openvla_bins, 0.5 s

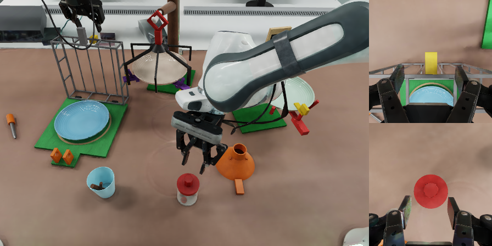R 25 115 653, -22 87 44, -88 -37 30, 48. L -348 -345 874, -1 49 87, 99 14 -6, 69. Camera 728, 3 -65 -76

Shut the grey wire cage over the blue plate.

128 128 128 128 128 128 143 128 138 144 128 128 128 207
